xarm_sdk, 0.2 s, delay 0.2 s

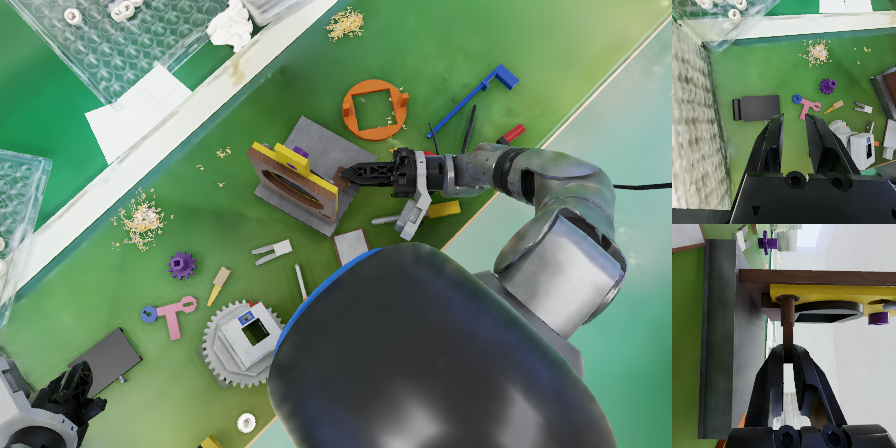R 226 -141 62, 68 73 -3, 2 2 100, 8. L 251 257 177, 48 -27 -83, -19 -96 20, 20. Camera 91 14 765, 14 -13 -98, -69 -72 0
right.set_servo_cartesian([226.2, -140.8, 61.6, 91.6, 0.0, 136.9])
right.set_gripper_position(79)
left.set_servo_cartesian([250.7, 257.4, 177.2, 166.6, -31.1, -4.3])
left.set_gripper_position(208)

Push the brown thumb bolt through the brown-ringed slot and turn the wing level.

right.set_servo_cartesian([224.0, -139.9, 63.3, 90.8, -0.9, 137.0])
right.set_gripper_position(0)
left.set_servo_cartesian([250.6, 257.4, 177.2, 166.5, -31.1, -4.3])
left.set_gripper_position(251)
